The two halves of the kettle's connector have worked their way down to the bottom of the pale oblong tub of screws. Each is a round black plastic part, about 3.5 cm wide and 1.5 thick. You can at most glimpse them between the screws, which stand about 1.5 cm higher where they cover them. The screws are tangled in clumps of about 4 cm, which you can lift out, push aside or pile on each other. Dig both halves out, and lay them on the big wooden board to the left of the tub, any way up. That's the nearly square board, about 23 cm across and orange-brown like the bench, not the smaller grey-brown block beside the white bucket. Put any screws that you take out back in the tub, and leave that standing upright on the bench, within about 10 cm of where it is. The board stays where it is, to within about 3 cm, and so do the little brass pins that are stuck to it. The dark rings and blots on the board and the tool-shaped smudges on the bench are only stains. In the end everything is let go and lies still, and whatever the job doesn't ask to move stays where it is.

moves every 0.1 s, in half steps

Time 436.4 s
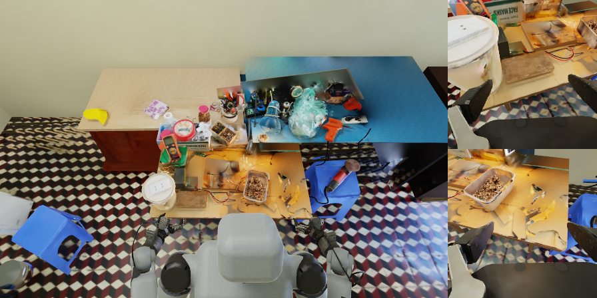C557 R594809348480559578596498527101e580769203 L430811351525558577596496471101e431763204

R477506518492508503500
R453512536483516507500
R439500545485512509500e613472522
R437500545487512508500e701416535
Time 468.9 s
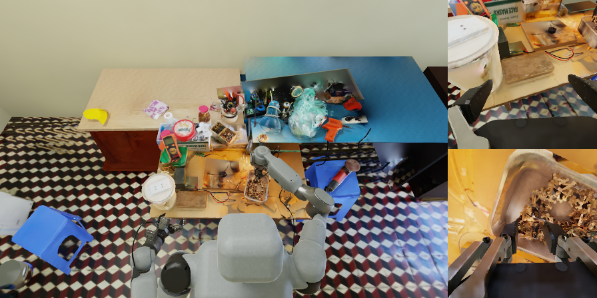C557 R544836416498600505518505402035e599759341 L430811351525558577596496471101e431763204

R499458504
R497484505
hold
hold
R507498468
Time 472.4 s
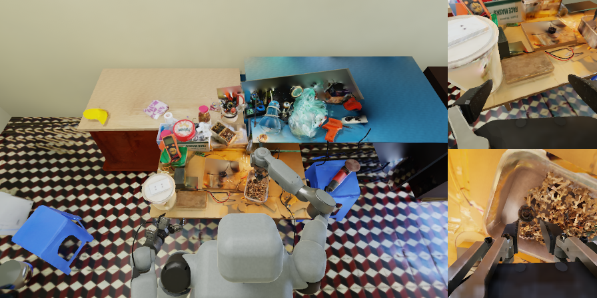C557 R544838415498600505518506402032e601759340 L430811351525558577596496471101e431763204

R499500506
R499498504
hold
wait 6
R498520502504492501500
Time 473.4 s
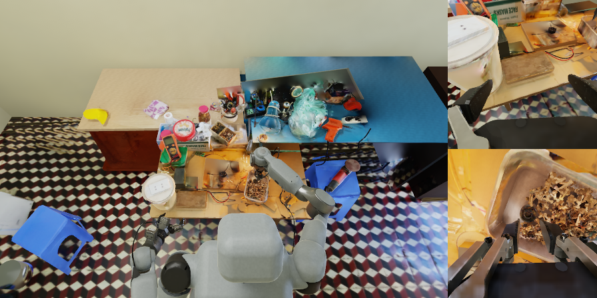C557 R544838416498600507519507402032e600760340 L430811351525558577596496471101e431763204

R499540504508484501500
R503548495504490499500
R503544493
R504524497500500500511
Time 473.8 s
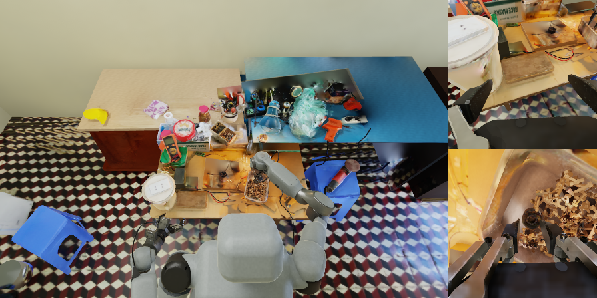C557 R544846416497599510525510404033e600762338 L430811351525558577596496471101e431763204

R501512496498500500511
R502502498500500500508
hold
hold
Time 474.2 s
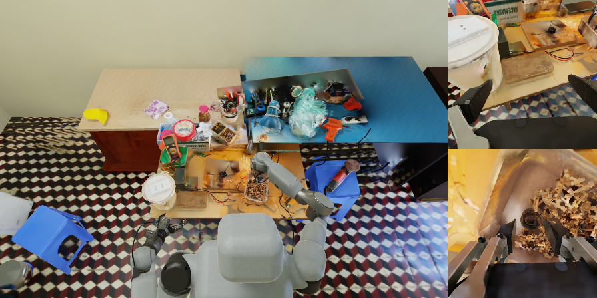C557 R544847416497600509525510404042e600763338 L430811351525558577596496471101e431763204

hold
hold
R502508498
R500514500
R502518498
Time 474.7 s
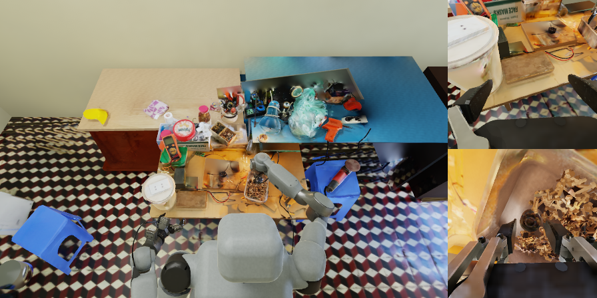C557 R544848416497599510525510404042e600763337 L430811351525558577596496471101e431763204

R500520498
R500516498
R500512498
R498508498498500500460e491512497
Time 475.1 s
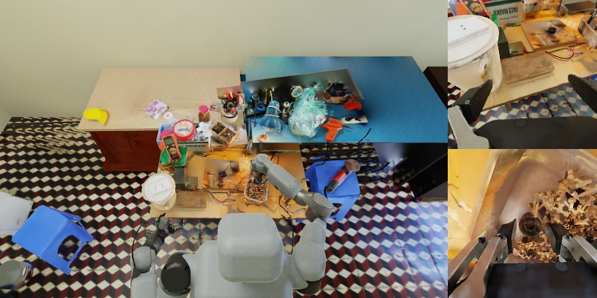C557 R544850416497599510525510404037e599764337 L430811351525558577596496471101e431763204

R498504498498500500460e491510497
R498502498498500500469
R500502498500500500469
R498502498500500500469
R498488498
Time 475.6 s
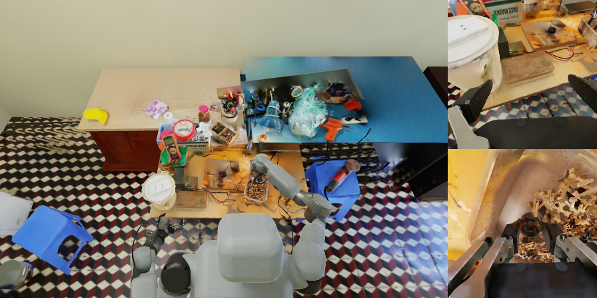C557 R544851416497600509524510404032e599765337 L430811351525558577596496471101e431763204

R500474498
R500450502
R499434506
R497420507
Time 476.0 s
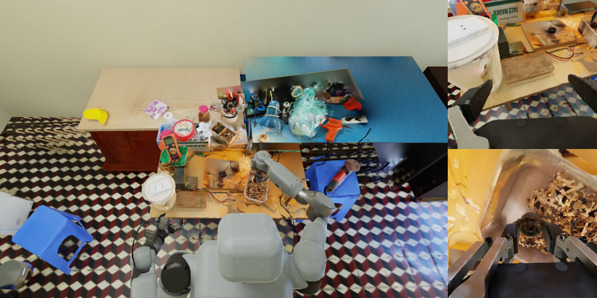C557 R544842415497600508525509403032e601762338 L430811351525558577596496471101e431763204

R497414507
R499442506
R499476506
hold
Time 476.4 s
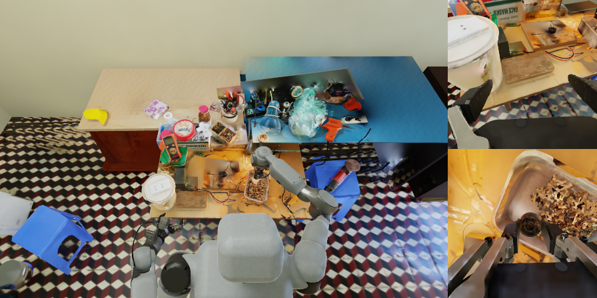C557 R544833416497600509525510404032e602759339 L430811351525558577596496471101e431763204

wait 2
R471498511500494502490
R443498522503488504490
R428496528505486503490
R457496521502490502490
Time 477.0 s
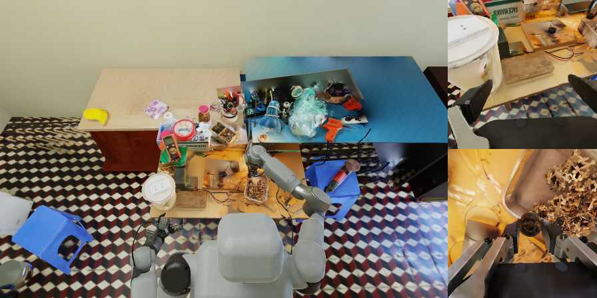C557 R533833419494599510532511406032e595759343 L430811351525558577596496471101e431763204

R457496523502490502490
R446496527505488503490
R430496528505486503490
R455498522502492502490
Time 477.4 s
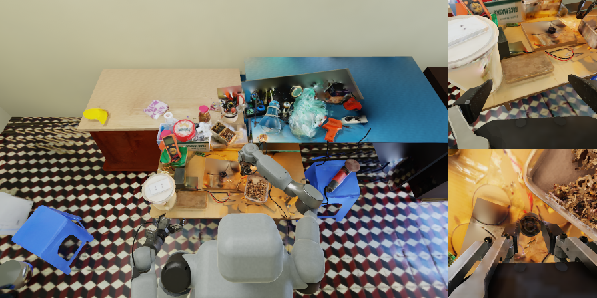C557 R522832423491599511540514409032e587759346 L430811351525558577596496471101e431763204

R457502523502492502490
R446506527505488503490
R432508528505484503490
R463506518502492502490
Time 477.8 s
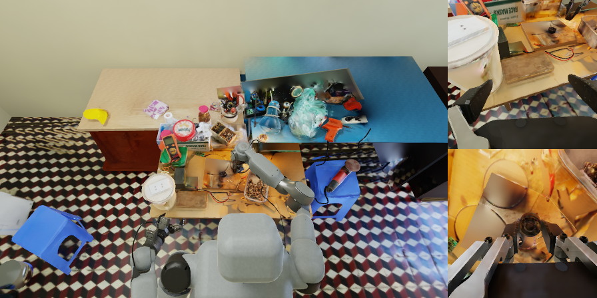C557 R511834427488598513547517414032e579759349 L430811351525558577596496471101e431763204

R484530513502498500490
R486556513502496500490
R482558503
R496542499
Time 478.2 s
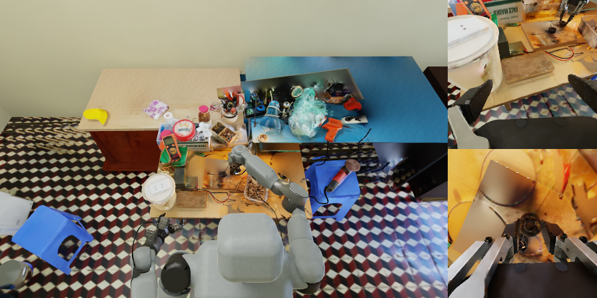C557 R507842429487598513549518415032e574761349 L430811351525558577596496471101e431763204

R503528504
R500518502500500500517
R500508500500500500517
R500500502500500500515
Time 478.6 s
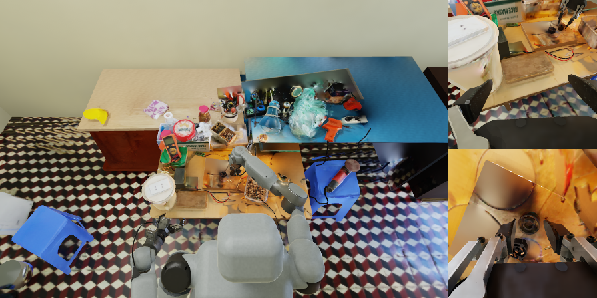C557 R508845429487598513549518415045e573761348 L430811351525558577596496471101e431763204

R500500502500500500505
hold
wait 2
R500466500
R500434500
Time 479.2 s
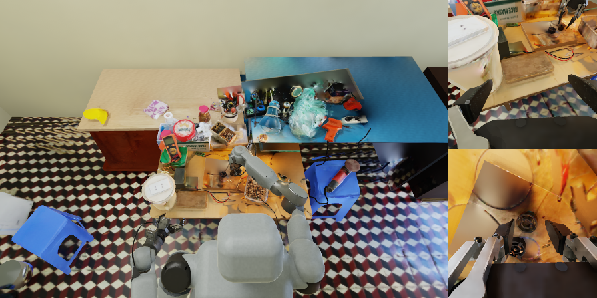C557 R508842428488599512549517414047e574761349 L430811351525558577596496471101e431763204

R505416491502500502517
R510418476502500502517
R516430461502498500530
R513432459502498502522
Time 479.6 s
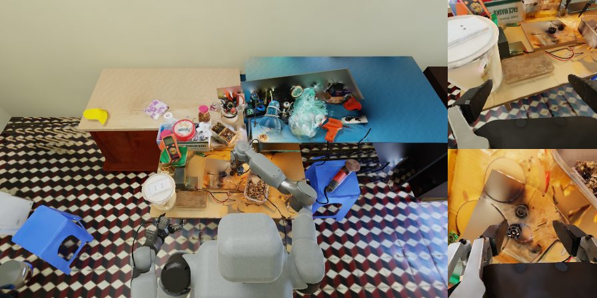C557 R511827423488598513549517414073e583757349 L430811351525558577596496471101e431763204

R513434457500498502532
R515436459500498500522
R506460477502498500514
R499484492
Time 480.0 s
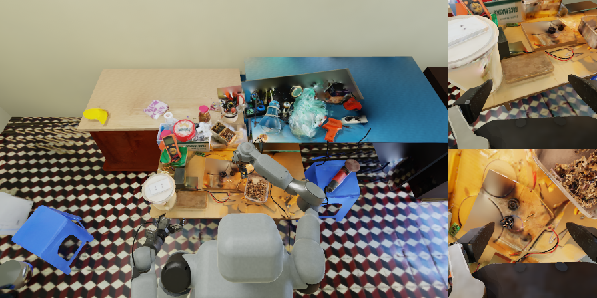C557 R514818417488598513549518415099e589755347 L430811351525558577596496471101e431763204

hold
hold
hold
hold
